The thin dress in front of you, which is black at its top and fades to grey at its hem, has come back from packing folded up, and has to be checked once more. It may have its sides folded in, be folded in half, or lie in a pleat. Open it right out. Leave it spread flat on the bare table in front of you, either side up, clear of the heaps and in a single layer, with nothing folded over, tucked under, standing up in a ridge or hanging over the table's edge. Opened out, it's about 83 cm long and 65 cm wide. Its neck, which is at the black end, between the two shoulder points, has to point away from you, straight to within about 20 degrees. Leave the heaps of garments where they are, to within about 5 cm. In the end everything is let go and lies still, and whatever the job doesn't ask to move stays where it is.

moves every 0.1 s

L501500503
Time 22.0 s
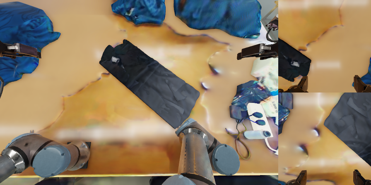C568 R606591322499589545400498501088 L393590322498588547400498498088

L504499511499498499500
L508499524498496499500
L515499541497492497500
L521501559496489497500
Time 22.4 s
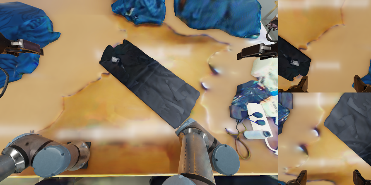C568 R606591322499589545400498501088 L395590327497589545400499495088

L528506577495486496500
L535513594494484496500
L541523608494481495500
L547536620493479495500
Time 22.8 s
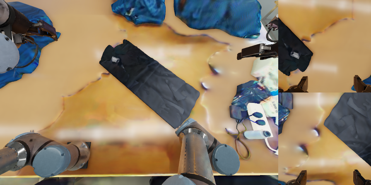C568 R606591322499589545400498501088 L402593348495591540402502482088

L538532595495483496500
L541545600495482496500
L544560605495481497500
L536551584496485498500
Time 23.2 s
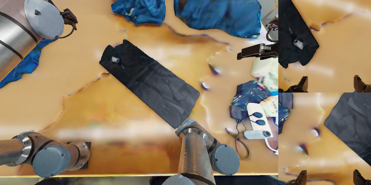C568 R606591322499589545400498501088 L412603372492593535406504467088

L541567592495483498500
L544583596495481498500
L536569577496485498500
L539586582496483498500
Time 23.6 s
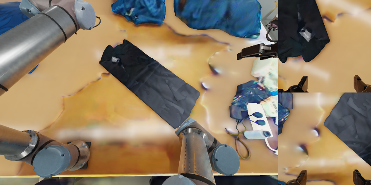C568 R606591322499589545400498501088 L422620394489595530412504453088

L540600581496481499500
L532582564497485499500
L534596564496484500500
L533604561496484500500
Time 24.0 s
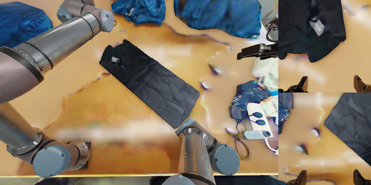C568 R606591322499589545400498501088 L430641411486596525419503441088

L533614559496483500500
L526591545497487500500
L523589539498487500500
L520582531498489500500
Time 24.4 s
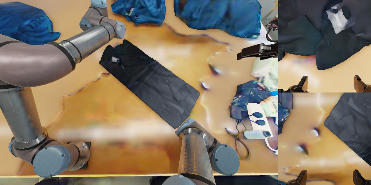C568 R606591322499589545400498501088 L437665423483597520427501432088

L517575526499490500500
L514560519499492500500
L509541513499495500500
L506524508500497500500
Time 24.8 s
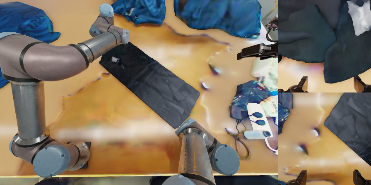C568 R606591322499589545400498501088 L440680428482597517432500427088

L503513504
L502506503
L502503502
L501501501
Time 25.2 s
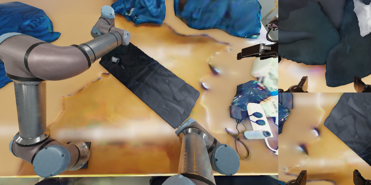C568 R606591322499589545400498501088 L440682428482597517432500426088

hold
hold
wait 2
L500501500501500502467
L500502500502500503467
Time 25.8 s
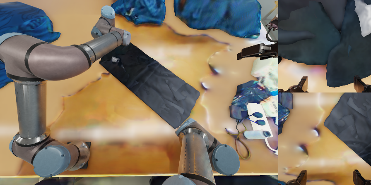C568 R606591322499589545400498501088 L441682429481597518432501426088

L500503500503500504467
L499504499503500505490
L499504499504500505479
L499504499504500505495
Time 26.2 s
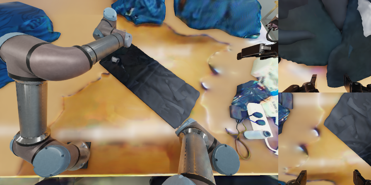C568 R606591322499589545400498501088 L441683429478595521432500426054

L499503499503500504500
L499502499502500503500
L499501499
L499502499
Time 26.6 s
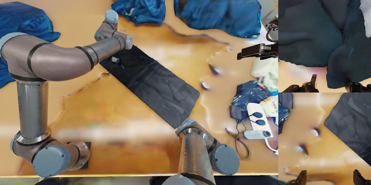C568 R606591322499589545400498501088 L441684429475594523432500426054

L499502499
L499503499
L499504499
L500505499
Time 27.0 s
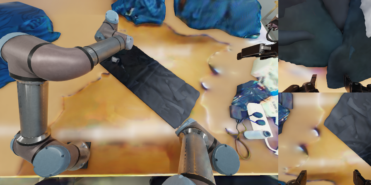C568 R606591322499589545400498501088 L441685429475594523432500426054

L500506499
L499506499
L499506499
L499506498
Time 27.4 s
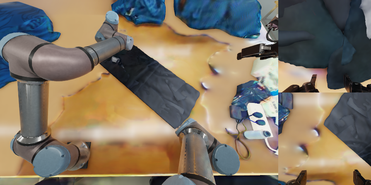C568 R606591322499589545400498501088 L441686429475594523432500426054

L499506498
L499506498
L499506498
L499506498
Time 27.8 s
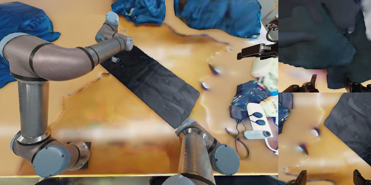C568 R606591322499589545400498501088 L441687429475594523432500426054

L499506499
L499506499
L499506499
L499506499
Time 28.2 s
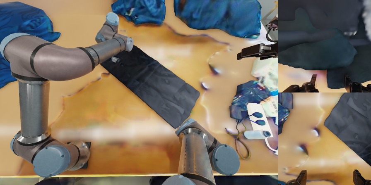C568 R606591322499589545400498501088 L441688429475594523432500426054

L499506499
L499506498
L500500500
hold
hold
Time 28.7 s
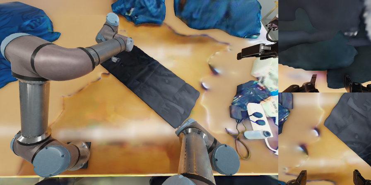C568 R606591322499589545400498501088 L441688429475594523432500426055

hold
L500500500500500500460
L500501500500500500460
L500501500500500500460
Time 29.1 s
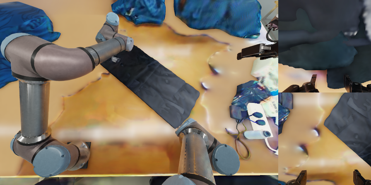C568 R606591322499589545400498501088 L441687429475594523432500426049

hold
L499502498500500500460
L499503498500500500473
L499503498500500500485
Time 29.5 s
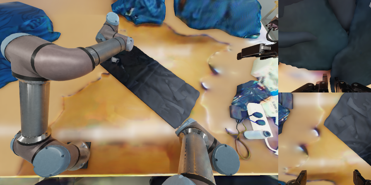C568 R606591322499589545400498501088 L441687430475594523432500426011

L499502498500500500485
L499502498500500500492
L499502498
L499501498
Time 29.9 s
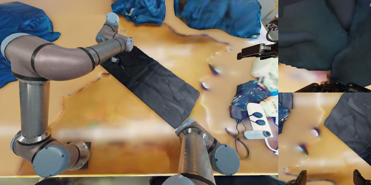C568 R606591322499589545400498501088 L441688430475594524432500426000

hold
hold
hold
hold
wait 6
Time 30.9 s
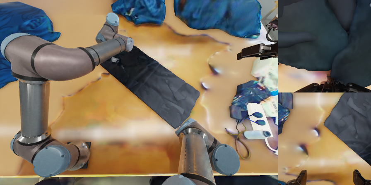C568 R606591322499589545400498501088 L441688430475594524432500426000

L505489490497500498540
L511478482495500495540
L514479477494500494540
L516482476494500494540
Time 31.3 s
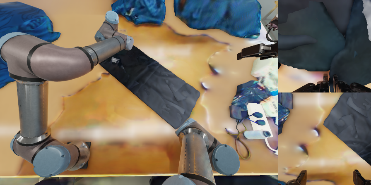C568 R606591322499589545400498501088 L443685426477595520432500426020

L515489476494500494540
L515494477495500495537
L515497477495500495525
L515498478496500495525
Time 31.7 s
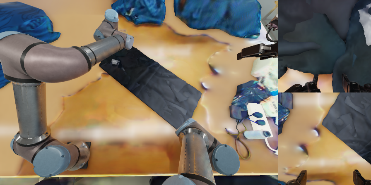C568 R606591322499589545400498501088 L446683421482597516432499426054

L514499478496500495517
L511499482497500496505
L511499482497500496500
L511499482496500496500
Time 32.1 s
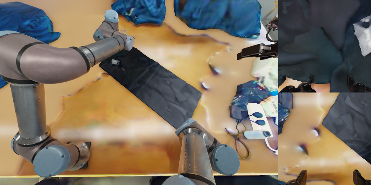C568 R606591322499589545400498501088 L449684416485598513432499426065

L513499481496500495500
L513499480496500495500
L514499479496500495500
L514499479496500495500
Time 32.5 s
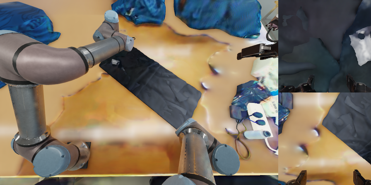C568 R606591322499589545400498501088 L452684412489599509432499426065

L513499479496500495500
L511499482497500496500
L510499483497500496500
L510499484497500497500
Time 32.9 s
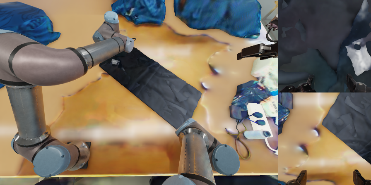C568 R606591322499589545400498501088 L455684407492600506432500426065

L509499485497500497500
L509499486497500497500
L508499487498500497500
L507499488498500497500
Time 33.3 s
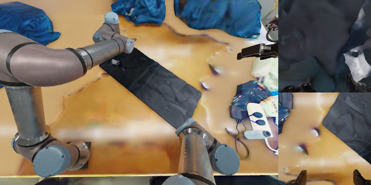C568 R606591322499589545400498501088 L457684404495600504432499426065

L507499489498500497500
L506499491
L506498492
L505498493499500498500
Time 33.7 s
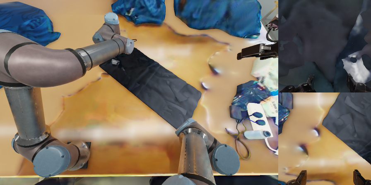C568 R606591322499589545400498501088 L459684402497600502432499426065

L505498493
L504498494
L504498494499500498500
L503498495
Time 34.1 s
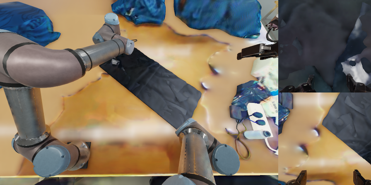C568 R606591322499589545400498501088 L460684400498600501432499426065

L503498495
L503499496
L503499496
L503499496499500499500
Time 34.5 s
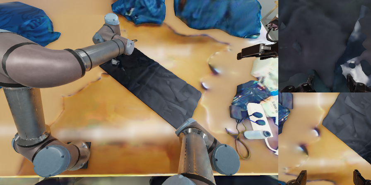C568 R606591322499589545400498501088 L461685400498600501432499426065

L503498496
L502498496
L502498496
L502498496
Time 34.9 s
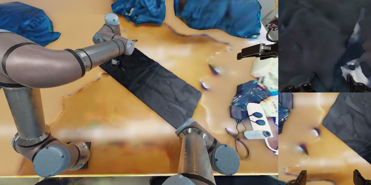C568 R606591322499589545400498501088 L461685399499600500432499426065

L502498495499500499500
L502498495
L502498496
L501498497
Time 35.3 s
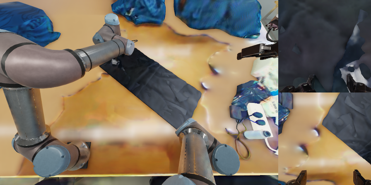C568 R606591322499589545400498501088 L462685398499600499432499426065

L501498498
L501498499
hold
hold
hold
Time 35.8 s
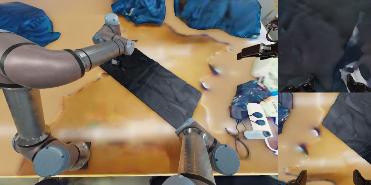C568 R606591322499589545400498501088 L462684398500600499432499426065

hold
hold
hold
hold
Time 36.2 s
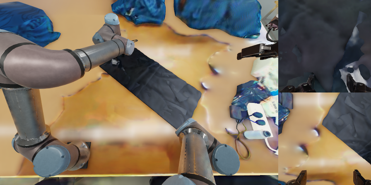C568 R606591322499589545400498501088 L462684397500600499432499426065

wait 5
L500501499
L500501498
L500501497500499499500
L500501496
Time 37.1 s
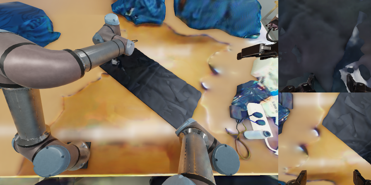C568 R606591322499589545400498501088 L462684397500600499432499426065

L500500496
L500499496
L500499496
L500499496501499500500
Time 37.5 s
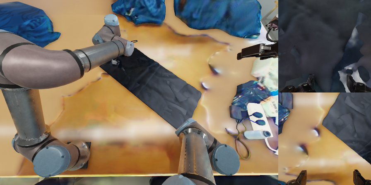C568 R606591322499589545400498501088 L462685396500600499433500426065

L500499495
L500499495
L500499495
L500499495
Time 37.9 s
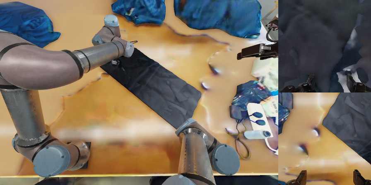C568 R606591322499589545400498501088 L462685395500600500433500425065

L500499496500499500500
L500499496
L500499496
L500499496
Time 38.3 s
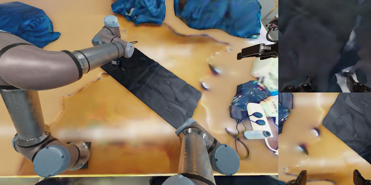C568 R606591322499589545400498501088 L462685394500600500434500425065

L500499495
L501499495500499500500
L501499495
L501498495
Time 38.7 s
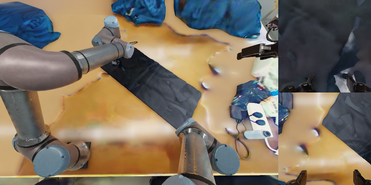C568 R606591322499589545400498501088 L462685393500600500434500425065

L500498496501499499500
L500499496
L500499496
L500500497
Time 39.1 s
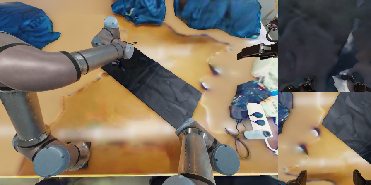C568 R606591322499589545400498501088 L462684392501600500435501424065

L501501497
L501502498
L501502499
L500503499
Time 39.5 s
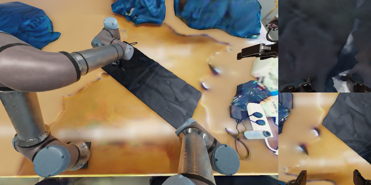C568 R606591322499589545400498501088 L462685392501600501435501424065

L500503499
L500504499
L500505499
L500506499
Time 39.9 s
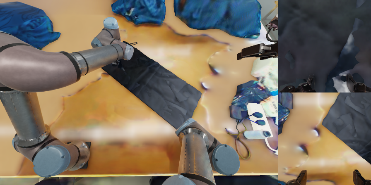C568 R606591322499589545400498501088 L462685392501600501435501424065

L500506499
L500506499
L500506499
L500506499
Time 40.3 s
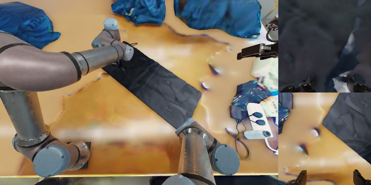C568 R606591322499589545400498501088 L462686392501600501435501424065

L500506499
L500506499
L500506499
L500506499
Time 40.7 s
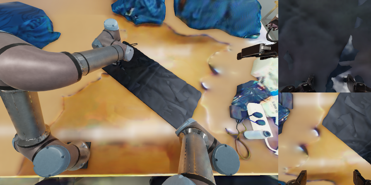C568 R606591322499589545400498501088 L462687392501600501435501424065

L500507499
L500507499
L500507498
L500507498
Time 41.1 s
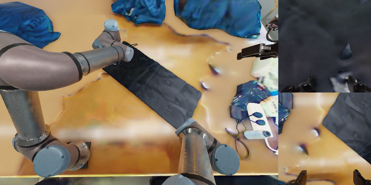C568 R606591322499589545400498501088 L462688392501600501435502424065

L500507498
L500500500
L500500500
L500499500
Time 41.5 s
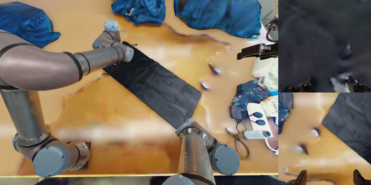C568 R606591322499589545400498501088 L462688392501600501435502424065

hold
L500499500500500500460
L500500500500500500460
L500500500500500500460
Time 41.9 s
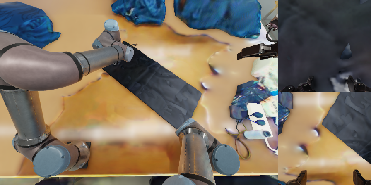C568 R606591322499589545400498501088 L462688392501600501435501424060

hold
L499500499500500500460
L497499496500500500461
L496497495500500500474
